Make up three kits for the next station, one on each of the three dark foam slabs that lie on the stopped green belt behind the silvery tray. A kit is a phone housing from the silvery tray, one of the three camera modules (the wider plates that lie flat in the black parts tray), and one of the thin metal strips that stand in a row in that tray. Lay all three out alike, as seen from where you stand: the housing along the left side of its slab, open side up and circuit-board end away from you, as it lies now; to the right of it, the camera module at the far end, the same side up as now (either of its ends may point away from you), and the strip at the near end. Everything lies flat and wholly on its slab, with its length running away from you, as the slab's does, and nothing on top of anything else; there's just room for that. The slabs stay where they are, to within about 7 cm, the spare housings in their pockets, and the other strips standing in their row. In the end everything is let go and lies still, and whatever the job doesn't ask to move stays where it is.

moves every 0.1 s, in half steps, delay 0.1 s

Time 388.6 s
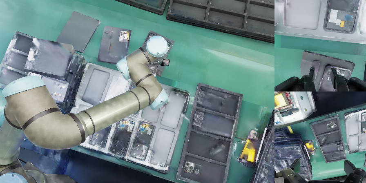C574 R563741231527588538417501556087 L521829372500599516402497521035

L596500378489504506500
L598500380489504506500
L598500380489504506500
L596500381489504506500
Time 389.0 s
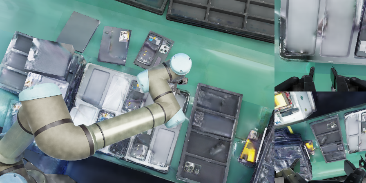C574 R563741231527588538417501556087 L541829348496600509403494524035

L596502378492504506500
L595504379494504505500
L593508381494504505500
L580514397494504502500
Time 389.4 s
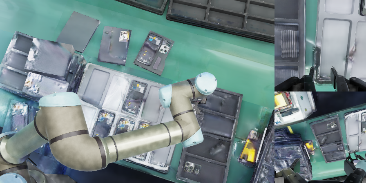C574 R563741231527588538417501556087 L556830329493600505404492526035

L571520410494502502500
L548528439
L535532458
L514524483
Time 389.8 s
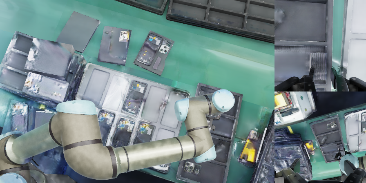C574 R563741231527588538417501556087 L568834313492600502404491527035

L508510491
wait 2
L502502499
L502506499
L502508499
L502510499
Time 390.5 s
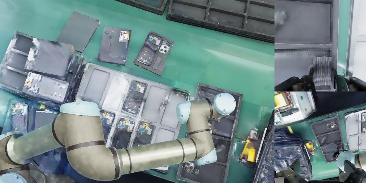C574 R563741231527588538417501556087 L569836312492600502404492527035

L500508500
L500508500
L500504500
L500504500
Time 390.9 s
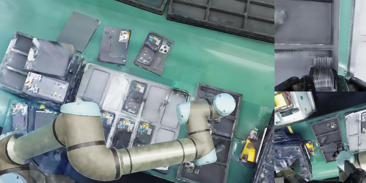C574 R563741231527588538417501556087 L569837312492600502404492527035

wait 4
L500502500
L498504501
L498504501
hold
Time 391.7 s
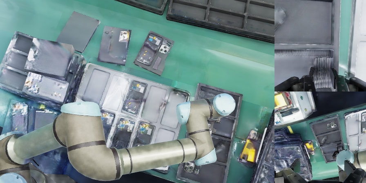C574 R563741231527588538417501556087 L569838312492600502404492527035

L500502500
hold
L500502500
L500502500
hold
L500504500
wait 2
L500504500
hold
L500500500
hold
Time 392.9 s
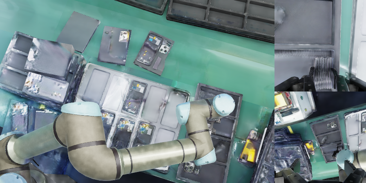C574 R563741231527588538417501556087 L569839312492600502404492527035

L500498500
L500496500
L501494502
L501496502
L501496502
hold
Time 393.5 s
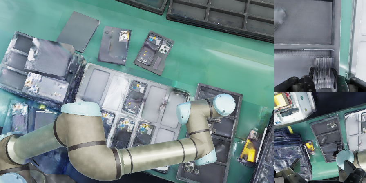C574 R563741231527588538417501556087 L569838312492600502404492527035

hold
hold
L498500501
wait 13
L497512500
L497514500
L497512500
L497510500
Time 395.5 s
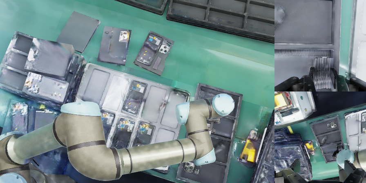C574 R563741231527588538417501556087 L569839313492600502404492527035

L499508498
L500506500
L500506500
L502506499
L500506497
L502506499
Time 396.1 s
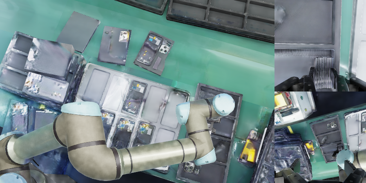C574 R563741231527588538417501556087 L569839313492600502404492527035

L500506497
L502506499
L500508497
L500508497
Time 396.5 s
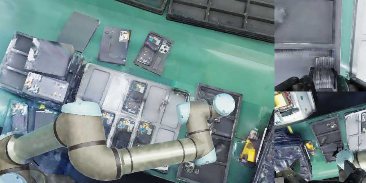C574 R563741231527588538417501556087 L570839313492600502404492527035

L500506497
L500506497
L500506497
L500506497
L500506497
L500504497
L500500500
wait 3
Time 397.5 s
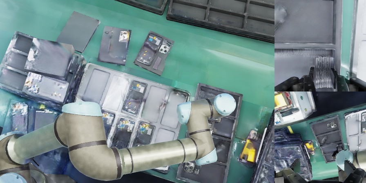C574 R563741231527588538417501556087 L570839313492600502404492527035

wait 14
L502500499
hold
hold
L502500499
L503500500
hold
hold
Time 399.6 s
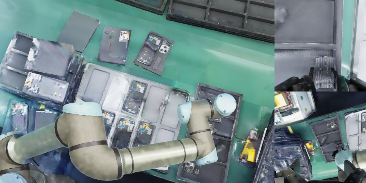C574 R563741231527588538417501556087 L570839313492600502404492527035

hold
hold
hold
hold
hold
hold
hold
hold
hold
hold
hold
hold
hold
hold
L502500499
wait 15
L500498500
hold
L500492500
L500488500
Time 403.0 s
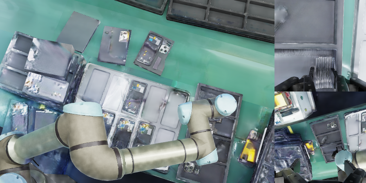C574 R563741231527588538417501556087 L570839312491600502404491527035

L503480500499510498500
L504472499497522500500
L509476498492556499535
L509486498488580502535
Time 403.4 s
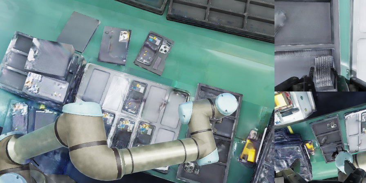C574 R563741231527588538417501556087 L571836312491600501407492536035

L512496498484606503534
L512502498485612507520
L512504498486618509508
L512506498488616510500
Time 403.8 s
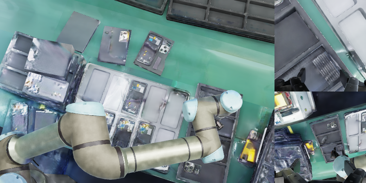C574 R563741231527588538417501556087 L573835311487599498456496590070

L510508497492608512500
L512508498493600514500
L507510499498572510500
L506508501498550507500
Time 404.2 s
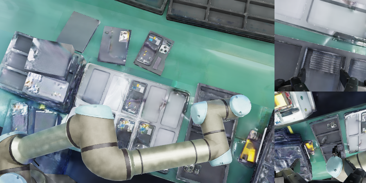C574 R563741231527588538417501556087 L574837310481598503512499599069

L500506500500520503500
L502502499500510500500
hold
hold
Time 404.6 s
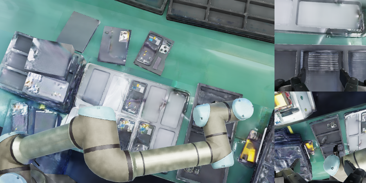C574 R563741231527588538417501556087 L575839310480598506527500596069

L503492503
L501494502
L501494502
hold
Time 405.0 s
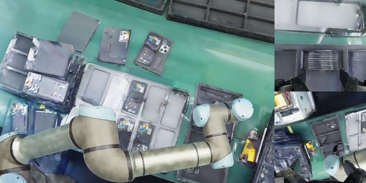C574 R563741231527588538417501556087 L575838310480598506527500596069

hold
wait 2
L500506503500498503500
L500512503
L500516503
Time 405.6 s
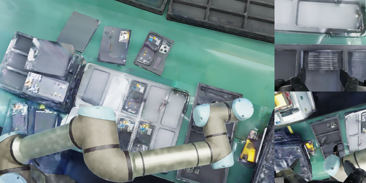C574 R563741231527588538417501556087 L575838310480598506527500596069

L498520501
L498516501
L498516501
L497514500
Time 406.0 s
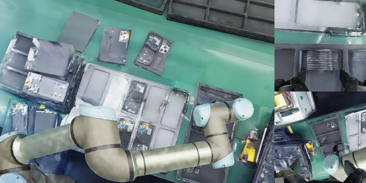C574 R563741231527588538417501556087 L575839311479598506527500596069

L497512500
L497510500
L500508500
L500506500
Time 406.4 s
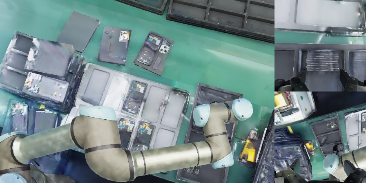C574 R563741231527588538417501556087 L575841311479598506527500596069

L500506500
L497506500
L497506500
L500504500
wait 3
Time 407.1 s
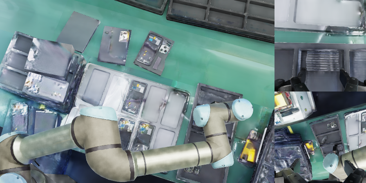C574 R563741231527588538417501556087 L575841311479598506527500596069

hold
L497500500
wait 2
L501496502
L501496502
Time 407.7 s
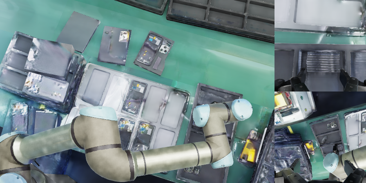C574 R563741231527588538417501556087 L575841310479598505527500596069

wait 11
L503500500
hold
hold
L497508500
L497506500
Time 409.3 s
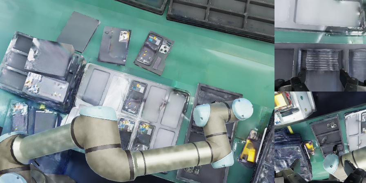C574 R563741231527588538417501556087 L575841311479598506527500596069

L499504498
hold
hold
hold
L500500500500500500488
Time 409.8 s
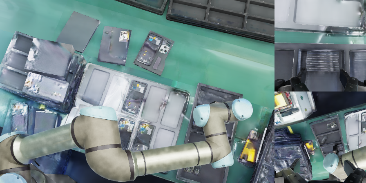C574 R563741231527588538417501556087 L575841311479598505527500596069

L500500500500500500488
L500500500500500500488
L500500500500500500494
L500500500500500500494
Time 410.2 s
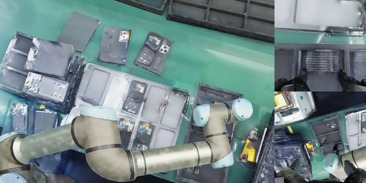C574 R563741231527588538417501556087 L575841311479598505527500596064

L500500500500500500494
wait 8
L504486499
L509474498
L508444501
L507424505499498498490
L467422538498470488490
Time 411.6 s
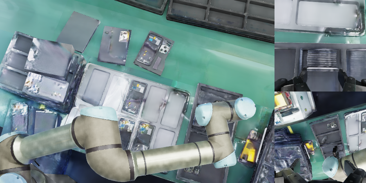C574 R563741231527588538417501556087 L576836311479598505527500596064

L428428570498442478490
L394458591500414472490
L395474590503408469490
L399492584508402470490
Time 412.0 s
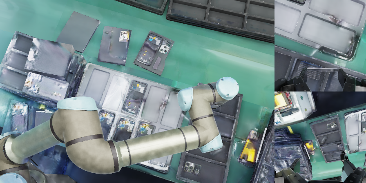C574 R563741231527588538417501556087 L563826323490600499490500599064

L406494581511402470490
L412496576517402473490
L414496574519402473490
L417496572526402478490
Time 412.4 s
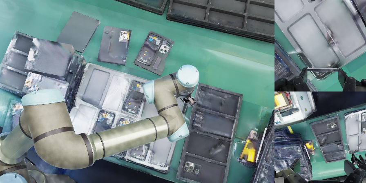C574 R563741231527588538417501556087 L544825339508599509428499570064

L418496571527402483490
L418496571529402488490
L417496569531402490490
L415496570533402496490
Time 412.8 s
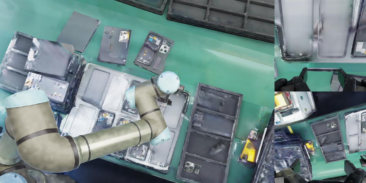C574 R563741231527588538417501556087 L531826350506595529402499522064

L417496569534404500490
L414496569532404507490
L411500569530404511490
L405500574527402517490
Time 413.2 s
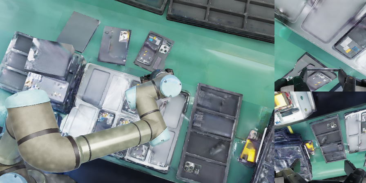C574 R563741231527588538417501556087 L513825365476586545411499454064

L402502576525402518490
L394504583521402522490
L389506585518404524490
L393514581512418524490
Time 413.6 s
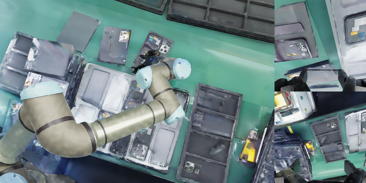C574 R563741231527588538417501556087 L497825377444576534448500415064

L404520572508432522490
L431530552503462513490
L454534536501480504490
L477526514
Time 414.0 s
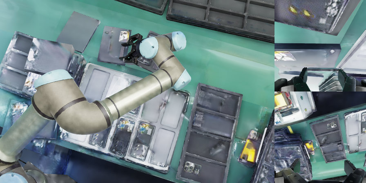C574 R563741231527588538417501556087 L481829389427567513483500401064

L491512508
hold
hold
hold
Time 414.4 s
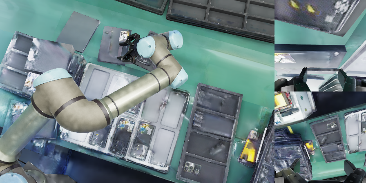C574 R563741231527588538417501556087 L479832390427567512484500401064

hold
L499502498
L496506498500500503490
L496512498
L497514500
L500514500
L500514500
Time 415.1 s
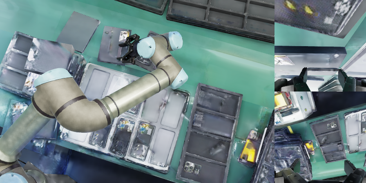C574 R563741231527588538417501556087 L479834390426567512484500401064

L500510500
L501508502
L500504500500500500514
L500504500500500500510
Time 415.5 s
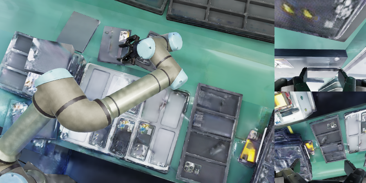C574 R563741231527588538417501556087 L479835390426566511484499401064

L502500499502500499510
L503500500
hold
L501496502
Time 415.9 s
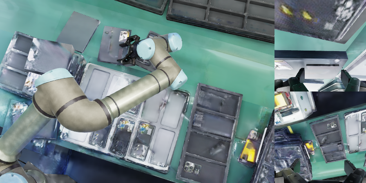C574 R563741231527588538417501556087 L479836390426567512484500401073

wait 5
L502486496
L504472492
L514468460496516493500
L523476434494532484500
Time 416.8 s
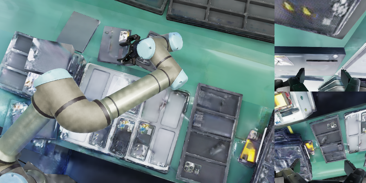C574 R563741231527588538417501556087 L479833389427567512483500401073

L531488415490560472500
L532494419487574466500
L530498423479586465500
L528500427475584466500
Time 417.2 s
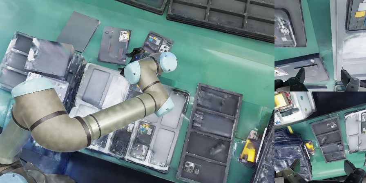C574 R563741231527588538417501556087 L485831373452581533443500418073

L526502431469584472500
L526504431468584474500
L526504431463586481500
L525506430462586485500
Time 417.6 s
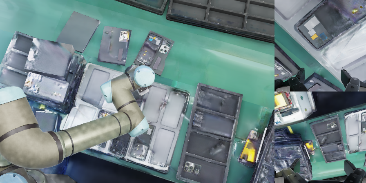C574 R563741231527588538417501556087 L490831362482593533412499453073

L525508427458584490500
L525512424459584495500
L524520420462578501500
L525528417464574504500
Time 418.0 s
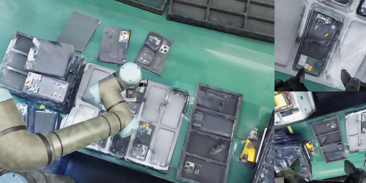C574 R563741231527588538417501556087 L495833347501600510401500511073

L518538438477546504500
L514542457488522502500
L504530483
L502516493
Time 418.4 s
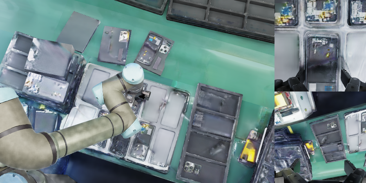C574 R563741231527588538417501556087 L498838338500600500405500531073

L500504500
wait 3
L497512500
L496520501500502503500
L496520501
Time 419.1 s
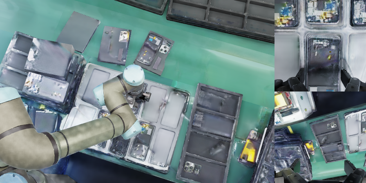C574 R563741231527588538417501556087 L498840338500600499405500532073

L498514501
L500508500
L500508500
L499506498
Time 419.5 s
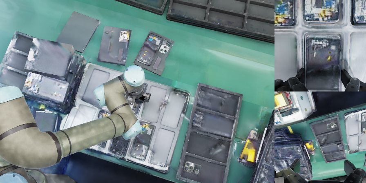C574 R563741231527588538417501556087 L498843338499600499405499532073

L499506498
L499504498
hold
hold
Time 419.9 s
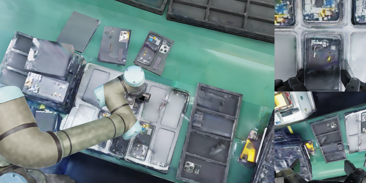C574 R563741231527588538417501556087 L498843338499600499405499532073

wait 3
L500502500500500500493
L500502500500500500493
L500502500500500500493
L495500497
hold
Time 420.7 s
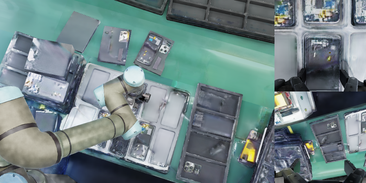C574 R563741231527588538417501556087 L498843338499600499405500532069

L496500498
hold
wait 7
L497482500
L497466500
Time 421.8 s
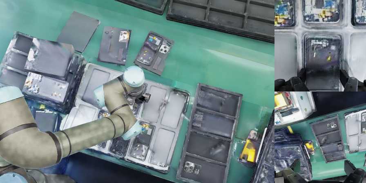C574 R563741231527588538417501556087 L497843337499600499405499532069

L493440519
L488428539502498499500
L467436582502494499500
L454454611502492499500
